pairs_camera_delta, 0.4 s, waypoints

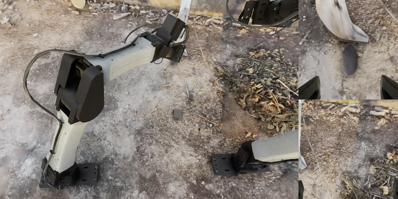R 366 -279 509, 6 -33 94, 100 6 -4, 98. L 103 -217 654, 34 -27 90, 89 41 -21, 66. Camera 617, -1 -46 -89

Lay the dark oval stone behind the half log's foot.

done
